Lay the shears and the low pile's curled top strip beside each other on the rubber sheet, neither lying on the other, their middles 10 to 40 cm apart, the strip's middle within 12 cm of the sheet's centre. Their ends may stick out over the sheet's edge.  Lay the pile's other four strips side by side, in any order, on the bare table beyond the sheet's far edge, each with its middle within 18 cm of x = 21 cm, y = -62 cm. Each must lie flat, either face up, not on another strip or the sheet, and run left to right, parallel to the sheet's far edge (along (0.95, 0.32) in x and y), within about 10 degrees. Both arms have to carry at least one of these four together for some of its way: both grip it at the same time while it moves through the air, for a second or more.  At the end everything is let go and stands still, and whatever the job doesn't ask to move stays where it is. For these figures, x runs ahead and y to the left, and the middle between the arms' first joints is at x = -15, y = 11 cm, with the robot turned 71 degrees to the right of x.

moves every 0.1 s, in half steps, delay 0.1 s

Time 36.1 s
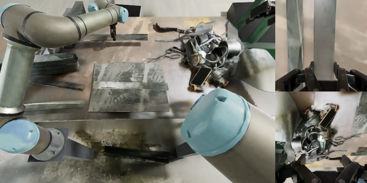C560 R623578378497588548400497500088 L459672472500600500504500400049

L520546522
L509520509
L504506502
hold
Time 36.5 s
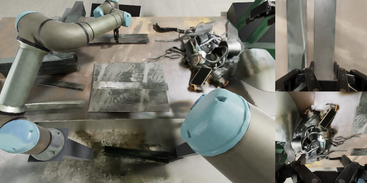C560 R623578378497588548400497500088 L462679476500600500504500400049

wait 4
L500508500
L500514500
L500516500
L500514500
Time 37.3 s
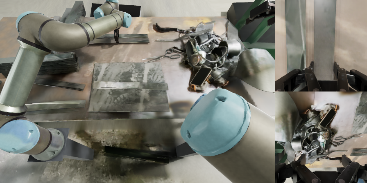C560 R623578378497588548400497500088 L463681476500600500504500400049

L500506500500500500514
L500502500500500500509
L500496500500500500509
L500494500
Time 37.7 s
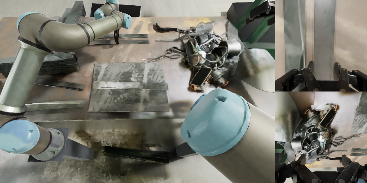C560 R623578378497588548400497500088 L463682476500600500504500400058

L497472490500500500506
L495452484500500500507
L482430457502502500506
L474426438
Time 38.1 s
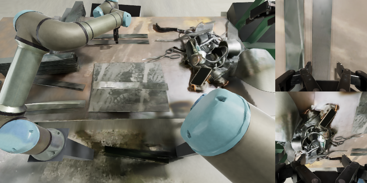C560 R623578378497588548400497500088 L462677474500600499504499400065

L466426419502504500500
L466428421
L471444430500504500500
L477454446
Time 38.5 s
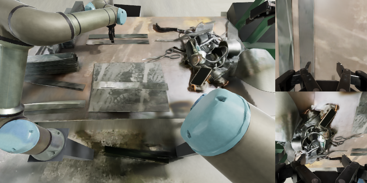C560 R623578378497588548400497500088 L456665460500600500502500400065

L489474473
L495484488
L502494502
L500496500
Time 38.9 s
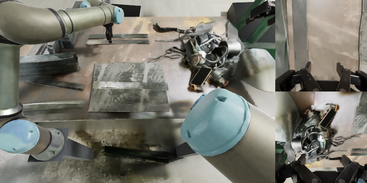C560 R623578378497588548400497500088 L454661455500600499501499400065

hold
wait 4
L498496496
L486490481500502500500
L472478458
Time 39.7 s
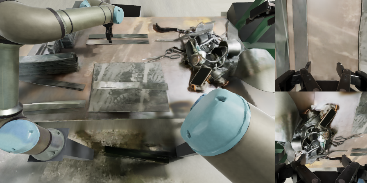C560 R623578378497588548400497500088 L454661455500600500501500400065

L456468434500504500500
L442462413500506500500
L430460392500508500500
L418462375500508500500
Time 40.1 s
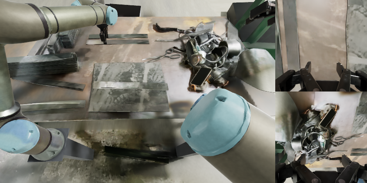C560 R623578378497588548400497500088 L446655442500600500498500400065

L408468358500506500500
L401480345500508500500
L398490335500508500500
L398502333500508500500
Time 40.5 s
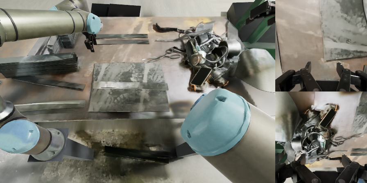C560 R623578378497588548400497500088 L429650416500600499493499400065

L400514335500506500500
L405524342502508500500
L412532354502508500500
L421536369500506500500
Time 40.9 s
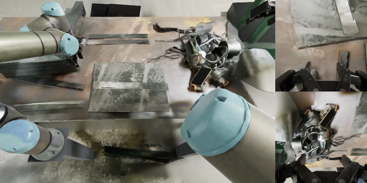C560 R623578378497588548400497500088 L412653387500600500489500401065

L436534392
L452530418500502500500
L471520450
L488510479
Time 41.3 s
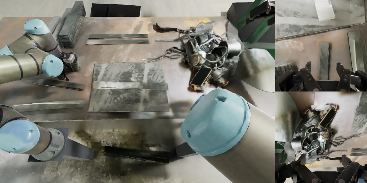C560 R623578378497588548400497500088 L401658368500600500486500401065

L496502496
hold
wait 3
L485512507
L446544523500502500500
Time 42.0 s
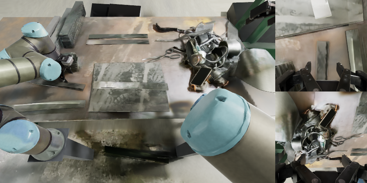C560 R623578378497588548400497500088 L400659366500600500486500401065

L393584534
L354610530498504500500
L353608514
L392578500
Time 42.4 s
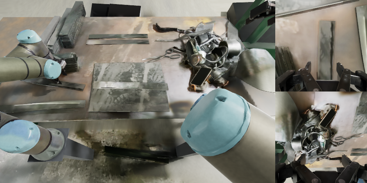C560 R623578378497588548400497500088 L381673372500600500484500401065

L447540495
L488510497
hold
hold
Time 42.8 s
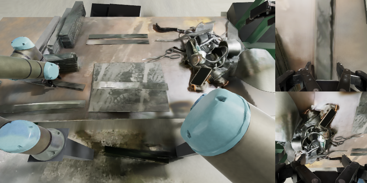C560 R623578378497588548400497500088 L371681372500600500484500401065

hold
L502510500
L502520500
L500520500
L500514500
L500504500
hold
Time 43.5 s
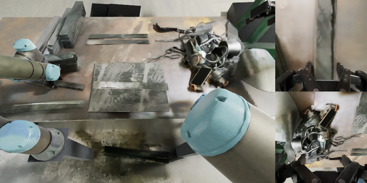C560 R623578378497588548400497500088 L371683372500600500484500401065

L500500498500502500460
L500500498500502500460
L500498500500500500460
L500498500500500500460
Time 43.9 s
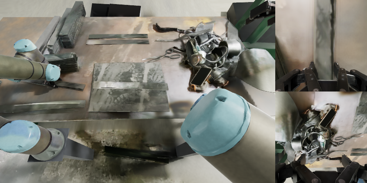C560 R623578378497588548400497500088 L371684371500600499483499401050

L500492500500500500460
L500488502502500500460
L501460492
L501436484
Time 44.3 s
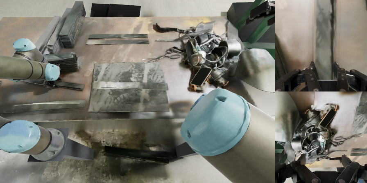C560 R623578378497588548400497500088 L371682371500600500484500401049

L522402482
L543388490
L569384504500498500490
L577390511
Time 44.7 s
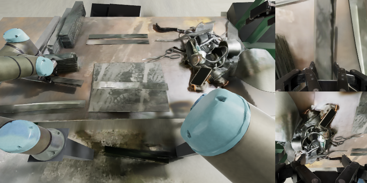C560 R623578378497588548400497500088 L376665369500600500484500401049

L586398518500496500490
L588400520
L574416517500496500490
L562430514
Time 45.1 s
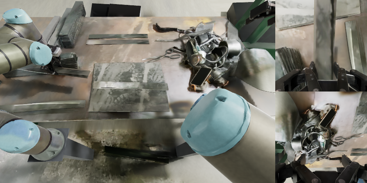C560 R623578378497588548400497500088 L391647371500600500486500401049

L533464507
L514484505
hold
hold
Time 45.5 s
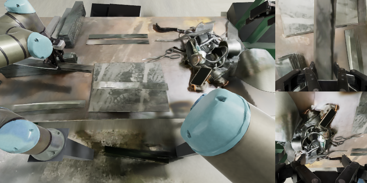C560 R623578378497588548400497500088 L397640373500600500487500401049

L505498508
L519492530500498500490
L542484564
L567480598500494500490
L590484624500494500490
L610492646500492500490
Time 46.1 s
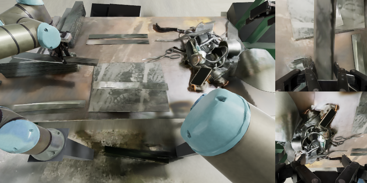C560 R623578378497588548400497500088 L405638385500600500489500401049

L628506663500494502490
L645522671500492502490
L655544674500492500490
L662566668498492500490
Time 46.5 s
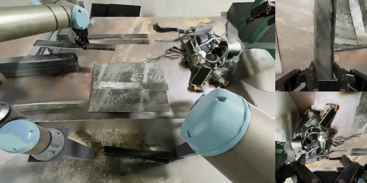C560 R623578378497588548400497500088 L428639414500600500494500400049

L663584657498492500490
L662600640498492500490
L652610622500492500490
L638616600500492500490
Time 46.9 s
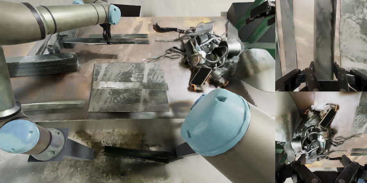C560 R623578378497588548400497500088 L457654442500600500499500400049

L620612577500494502490
L598600557500494500490
L572580539
L544552522
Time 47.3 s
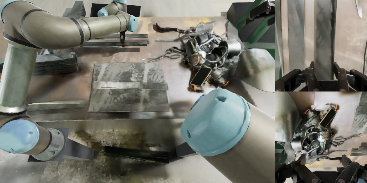C560 R623578378497588548400497500088 L478672456500600500503500400049

L521524510
L506506501
hold
hold
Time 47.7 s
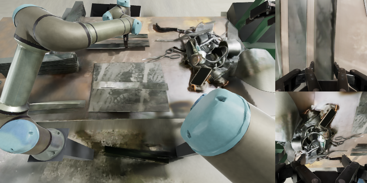C560 R623578378497588548400497500088 L482677458500600500503500400049

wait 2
L500514500
L500526500
L500534500
L500526498
L500518500
L500508500500500502514
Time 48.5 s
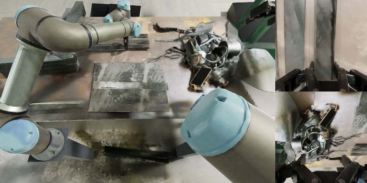C560 R623578378497588548400497500088 L482681458500600500503500400049

L500504500500500502509
L500498500500500500509
L502496500
L493470493500500500506
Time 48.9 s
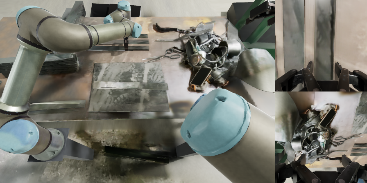C560 R623578378497588548400497500088 L482682458500600500503500400058

L481446486500498500507
L456422462500498500507
L439422445
L423420431
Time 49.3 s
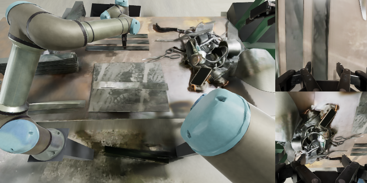C560 R623578378497588548400497500088 L477673454500600500504500400065

L423424431
L421426429
L421426431
L421426431
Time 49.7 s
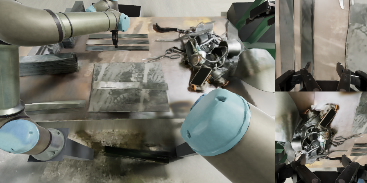C560 R623578378497588548400497500088 L464660441500600500504500400065

L421428429
L421430427
L421428427
L421428429
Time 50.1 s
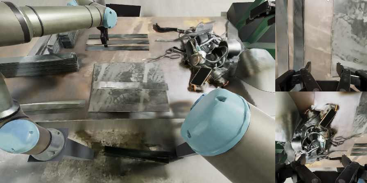C560 R623578378497588548400497500088 L450647428500600500504500400065

L421428429
L419430429
L421428427
L421430427
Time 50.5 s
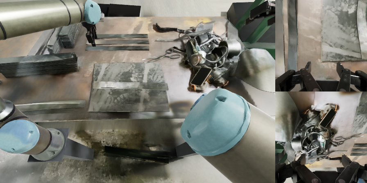C560 R623578378497588548400497500088 L436634415500600500504500400065

L421430427
L419430429
L421428429
L421430429
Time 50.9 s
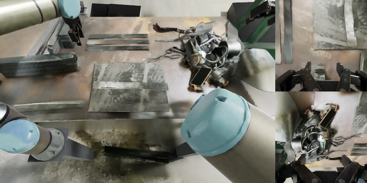C560 R623578378497588548400497500088 L421622402500600500504500400065

L423432427
L434442440
L447452451
L472474475
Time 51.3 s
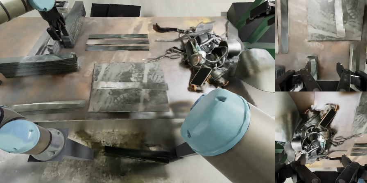C560 R623578378497588548400497500088 L409610390500600500504500400065

L487488487
hold
hold
L488510501
L460534504
